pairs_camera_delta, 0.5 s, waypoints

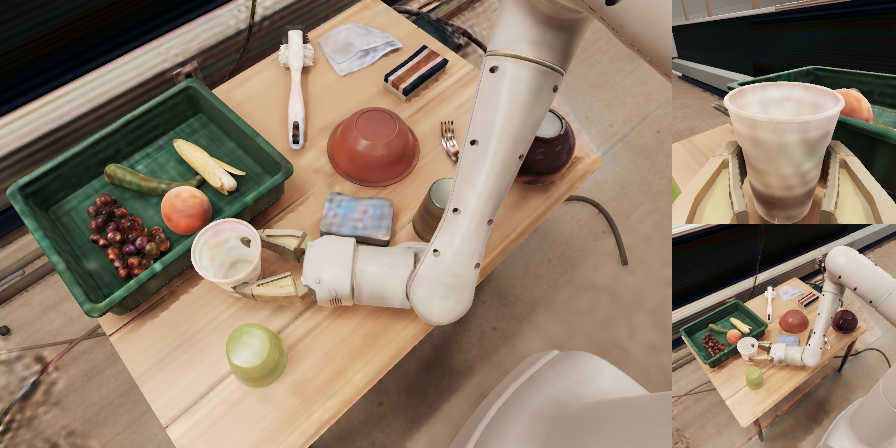R -127 55 594, -99 -5 12, 9 -88 46, 79. Camera 618, -1 -45 -89

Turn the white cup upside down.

position x=+19 y=-21 z=-50 rotation rx=-12.2 ry=-1.0 rz=+2.3 grip=-2
